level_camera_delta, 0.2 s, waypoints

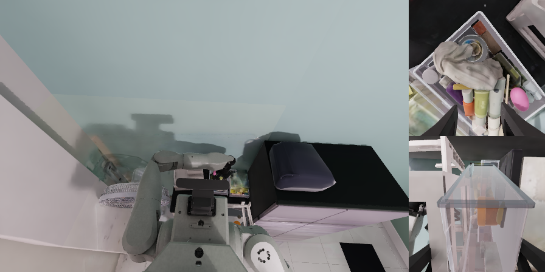R 238 1245 125, 26 -1 97, 5 100 0, 71. L 151 1160 520, -19 98 -10, -73 -7 68, 43. Camera 1315, 2 78 62, 100 -2 0

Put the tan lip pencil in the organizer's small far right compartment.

R499498501501500500459 L504509500500500500501
